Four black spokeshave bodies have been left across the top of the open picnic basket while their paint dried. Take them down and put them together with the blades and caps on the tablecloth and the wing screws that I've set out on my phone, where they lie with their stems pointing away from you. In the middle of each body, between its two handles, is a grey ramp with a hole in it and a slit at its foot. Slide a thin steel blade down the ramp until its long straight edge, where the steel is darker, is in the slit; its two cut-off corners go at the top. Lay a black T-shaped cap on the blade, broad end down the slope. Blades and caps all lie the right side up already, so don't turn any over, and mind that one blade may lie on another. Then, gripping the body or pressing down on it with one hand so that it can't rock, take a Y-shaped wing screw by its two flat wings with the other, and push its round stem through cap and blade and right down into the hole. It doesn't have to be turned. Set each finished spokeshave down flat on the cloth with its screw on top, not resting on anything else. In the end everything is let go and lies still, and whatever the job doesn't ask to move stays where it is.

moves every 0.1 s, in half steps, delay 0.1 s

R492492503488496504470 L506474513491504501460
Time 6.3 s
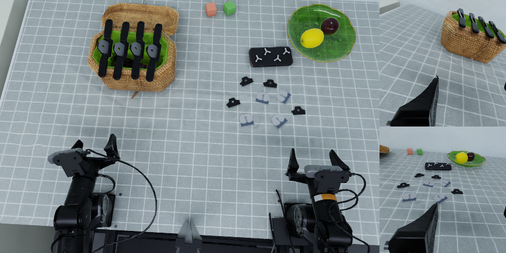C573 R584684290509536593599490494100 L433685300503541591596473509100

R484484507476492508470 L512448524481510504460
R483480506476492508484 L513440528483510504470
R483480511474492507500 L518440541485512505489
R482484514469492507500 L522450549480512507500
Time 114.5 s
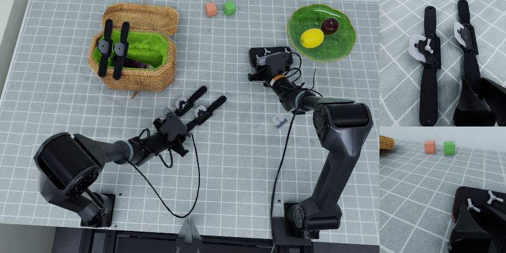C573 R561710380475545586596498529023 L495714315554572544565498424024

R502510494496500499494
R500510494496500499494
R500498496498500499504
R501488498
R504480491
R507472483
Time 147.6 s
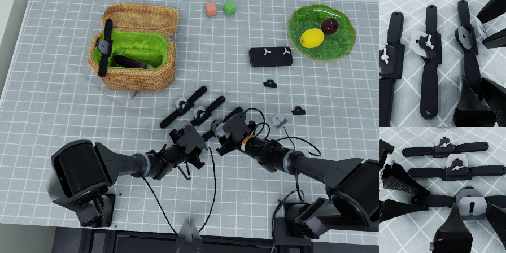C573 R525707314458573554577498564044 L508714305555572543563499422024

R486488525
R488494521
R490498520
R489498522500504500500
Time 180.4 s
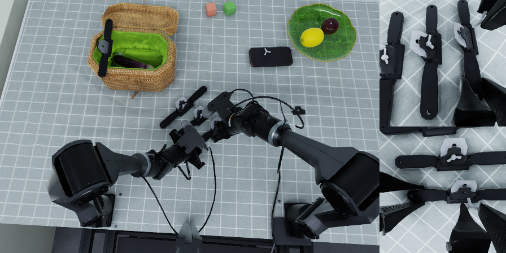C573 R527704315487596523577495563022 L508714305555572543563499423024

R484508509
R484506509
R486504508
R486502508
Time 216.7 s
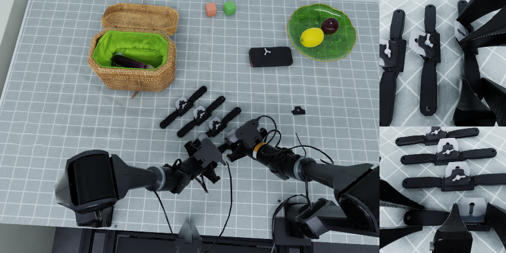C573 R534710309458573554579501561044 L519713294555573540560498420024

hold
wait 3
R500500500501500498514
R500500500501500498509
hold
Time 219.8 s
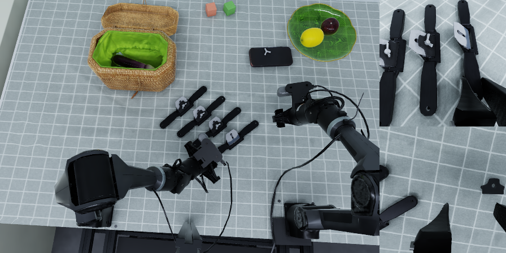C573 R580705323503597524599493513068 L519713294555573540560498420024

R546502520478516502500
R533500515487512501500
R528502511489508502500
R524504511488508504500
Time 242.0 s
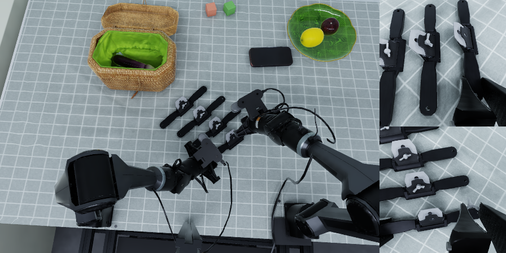C573 R545701319488591540586489550023 L519713294555573540560498420024

R478508446480490496500
R478508451482490497500
R476506450482490497500
R478504457484492498500
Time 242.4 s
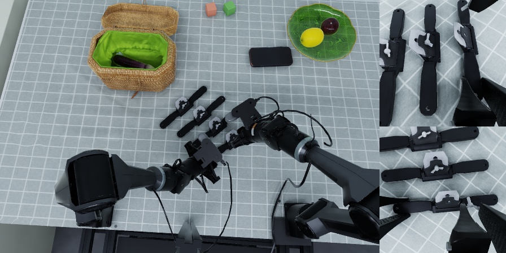C573 R542702310489595529583493555023 L519713294555573540560498420024

R481502467486492499500
R482500476489494500500
R481502488493496502500
R481508499
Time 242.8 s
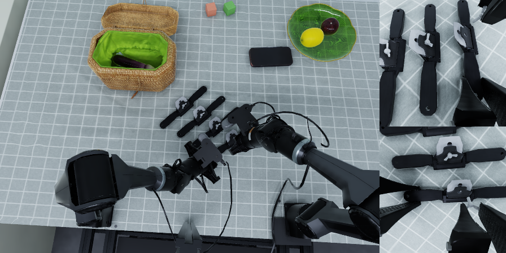C573 R540703304490597522581496558023 L519713294555573540560498420024

R481508504
R481512505
R480514507
R480512507
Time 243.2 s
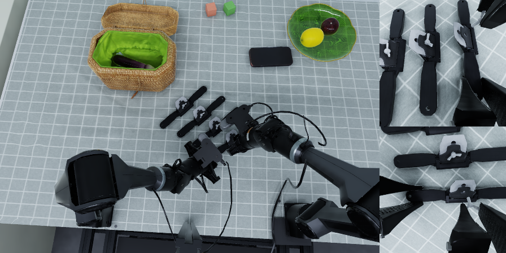C573 R539704304490597520581496559023 L519713294555573540560498420024

R482508508
R484504509
R486502508
R486502508
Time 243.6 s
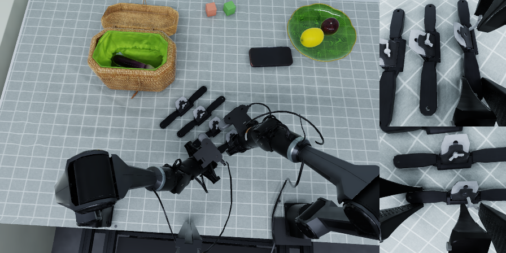C573 R538705304490598520580496559023 L519713294555573540560498420024

R486502508
R488502504
R493500502
hold
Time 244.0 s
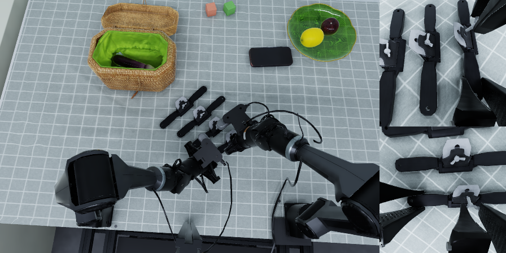C573 R537705305489597520580497559023 L519713294555573540560498420024

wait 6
R500502500
R501502503
hold
R501502503
hold
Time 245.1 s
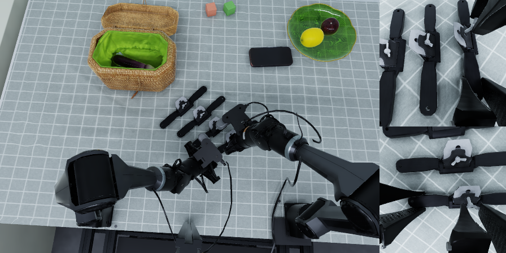C573 R537705305489597520580497559023 L519713294555573540560498420024

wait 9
R502500501
hold
hold
R502504501
R503506499499502497500
R503510497
R503510497
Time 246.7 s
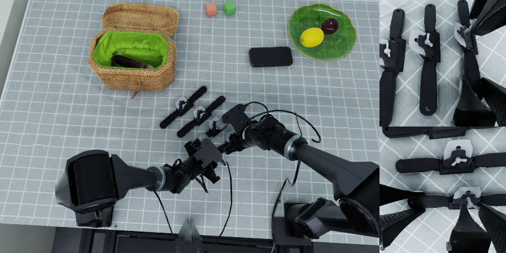C573 R537706305489597520580497559023 L519713294555573540560498420024

R503510497497500497500
R506512496
R504512495
R504510495
R504510495
R504510495
R504510495
R504510495
R504510495
R504508495
R503508497
R503508497
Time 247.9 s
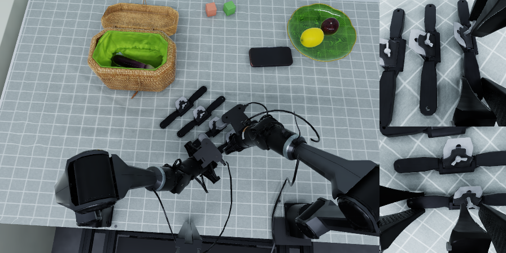C573 R537707305489598519581497559022 L519713294555573540560498420024

R503508497
R503508497
R503506497
R503506497
R503506497
R503506497
R503506497
R503506497
R504506495
R506506496
R507508494
R507508494
R505506493
R504502495
R507498494
R507498494
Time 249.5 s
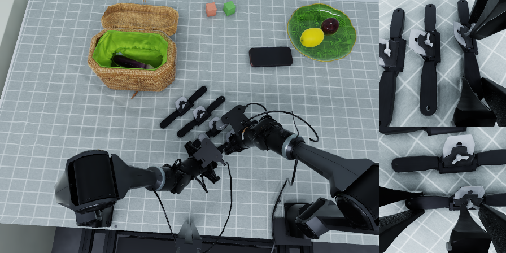C573 R537708305489598519581497559022 L519713294555573540560498420024

R507498494
R505498493
R505498493
R505498493
R504498495
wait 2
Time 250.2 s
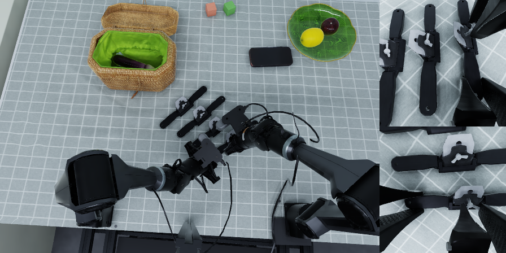C573 R537708305490598519581497559022 L519713294555573540560499420024

hold
R499500502
R499500504
R496500505
R495500507
R493502508
R491504512
R491504512
R492502510
R492502510
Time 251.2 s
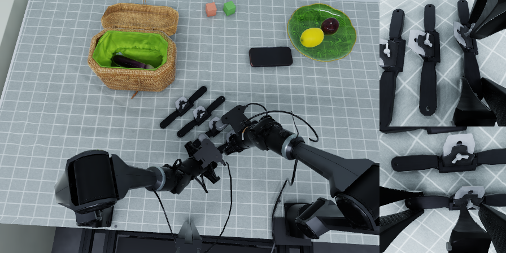C573 R537708305490598519581497559022 L519713294555573540560499420024

R492502510
R494502510
R494502510
R495502509
R498500506
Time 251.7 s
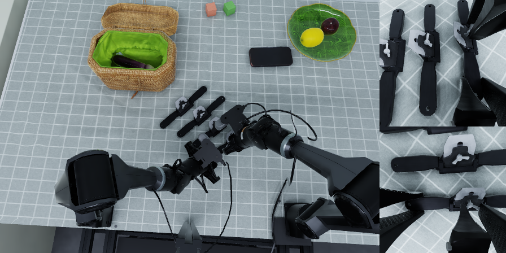C573 R536708305490598518580497559022 L519713294555573540560499420024

R499498504
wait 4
R499500504
R496504505
R495506507
R495506509
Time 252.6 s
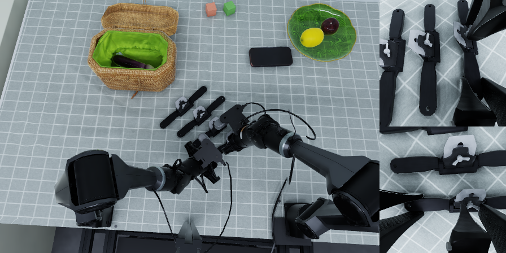C573 R536709306491598518580497559022 L519713294555573540560499420024

R495504507
R496504505
R497502503
R497502503
R497502503
R497502503
R497502503
R499502504
R499502504
R497502503
hold
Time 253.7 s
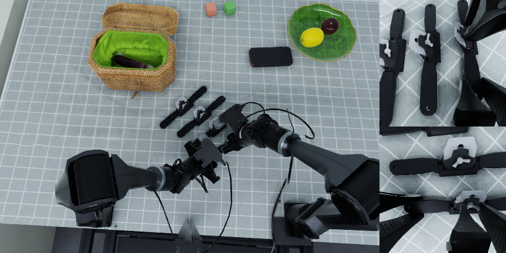C573 R536709306491598518581497559022 L519713294555573540560498420024

hold
hold
R499502502500500500514 L501494498
R499502502500500500513 L501488498501500498490
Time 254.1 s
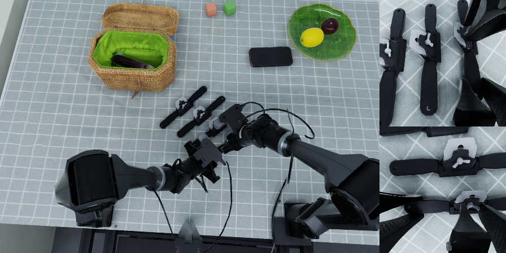C573 R536709306490598518581497559025 L519713295555573540560498420024

R500500500500500500507 L501486498
R500494500 L501484498500500496490
R512472485505500504500 L503484499502500494514
R522452472512500509500 L503486499502500494513
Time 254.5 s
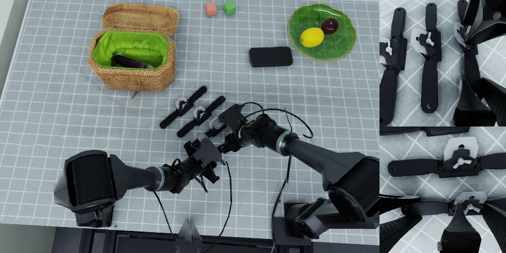C573 R536710307490598519581497559034 L518713294555574540561498421025

R532446474509500505500 L506480500502500494520
R536452484 L507474503503500493512
R535462492 L499456497504502489506
R531470493 L489446489506502485500
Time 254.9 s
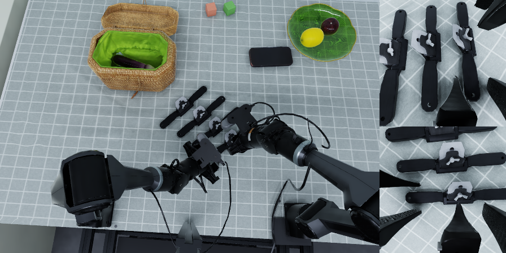C573 R540702305487596524581496558034 L518711294556573540561497420046

R518480492 L489456489504502489500
R509482493 L489460489503502493500
R507484492 L490458492504500495500
R507486494 L488458491
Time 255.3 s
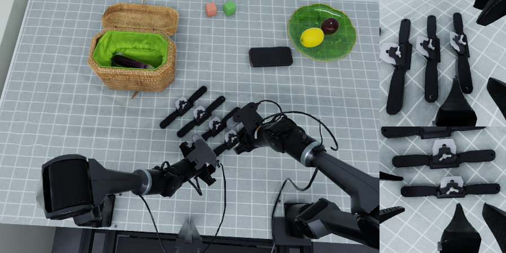C573 R543699305488596524581495559034 L516705292560569541559496420046

R503488493 L492472493
R501490492 L492478493499502497500
R501490492 L492480493
R501492492 L492478493
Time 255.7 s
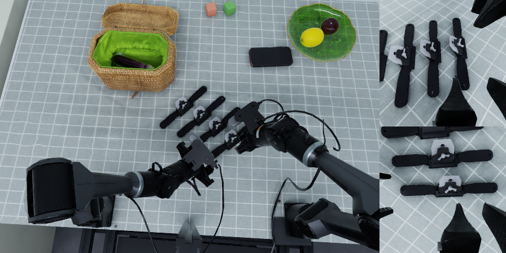C573 R544698305488596524581495559034 L514701291560569541559496420046

R500492494 L493478495
R500492494 L494478493500500496500
R500492494 L494478493
R500494494 L497482492
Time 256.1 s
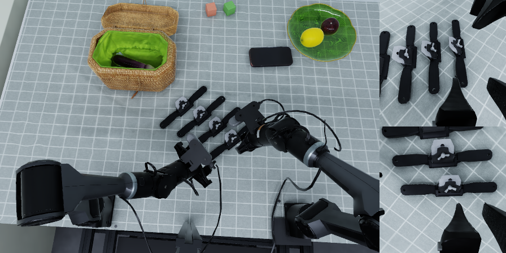C573 R544698305488596523581496559034 L513698290561568541559495420046

R500496496 L498486495
L500490496
L501492496
L503492497
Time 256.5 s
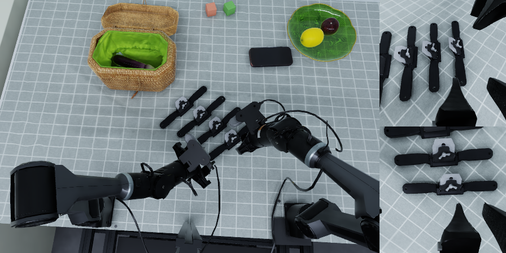C573 R544697304488597523581496559034 L512697290561568541559495420046

L503492497
L503492499
L503494499
L503496499
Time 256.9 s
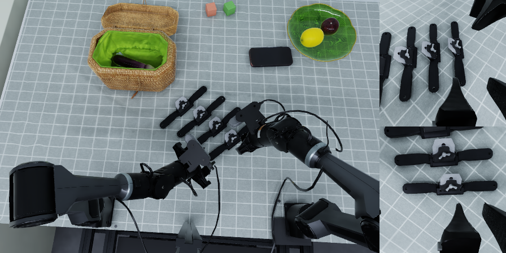C573 R544697304488597523581496559034 L512696290561568540559495419046

hold
hold
hold
hold
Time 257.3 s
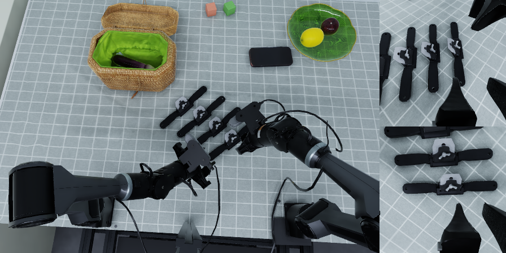C573 R544697304488597523581496559034 L512696289562568540559495419046

hold
hold
hold
hold
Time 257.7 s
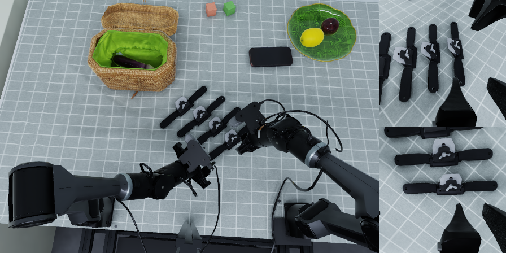C573 R544697304488597523581496559034 L512696289562568540559495419046

hold
hold
hold
hold
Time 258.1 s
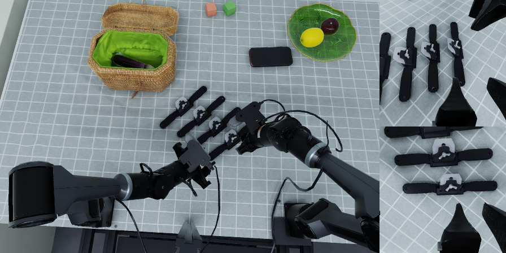C573 R544697304488597523581496559034 L512696289562568540559495419046

done
